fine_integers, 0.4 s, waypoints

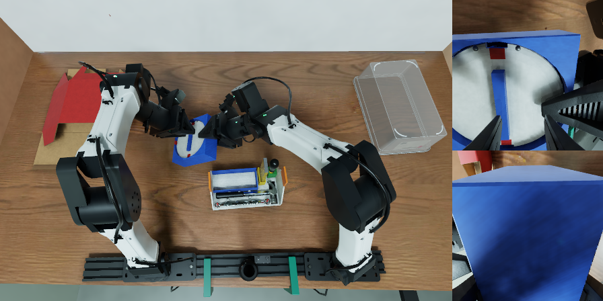R 351 119 119, -2 82 -58, -4 -58 -81, 53. L 358 174 148, 0 -59 -81, -7 -81 59, 34. Camera 32 53 820, 37 2 -93, 0 -100 -2
35091,11875,11905,-21873,320,479,5266,35785,17449,14812,25122,-935,279,3381

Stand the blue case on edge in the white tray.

35339,12279,13075,-21584,-184,401,1148,35217,20808,16932,25422,-1361,-203,3553
